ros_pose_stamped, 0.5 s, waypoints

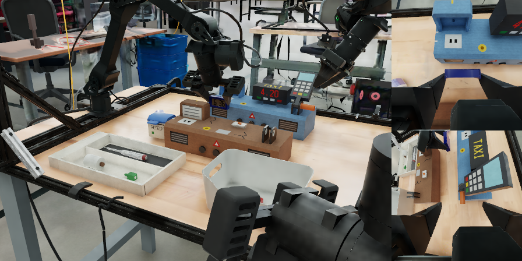R 162 -201 161, -20 50 -84, 96 -6 -27, 79. L 96 78 93, 50 -1 -87, -2 -100 0, 61. Camera -844 -372 426, 81 45 -38, 49 -87 -1
right_pose: {position: {x: 0.1625, y: -0.2011, z: 0.1614}, orientation: {x: -0.723, y: -0.631, z: -0.093, w: 0.266}}
right_gripper: {position: 0.0790}
left_pose: {position: {x: 0.0960, y: 0.0776, z: 0.0934}, orientation: {x: 0.966, y: -0.012, z: 0.257, w: 0.002}}
left_gripper: {position: 0.0608}

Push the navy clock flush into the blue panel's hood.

right_pose: {position: {x: 0.1625, y: -0.2010, z: 0.1614}, orientation: {x: -0.723, y: -0.631, z: -0.093, w: 0.266}}
right_gripper: {position: 0.0796}
left_pose: {position: {x: 0.0875, y: 0.0780, z: 0.1237}, orientation: {x: 0.966, y: -0.011, z: 0.257, w: 0.002}}
left_gripper: {position: 0.0199}
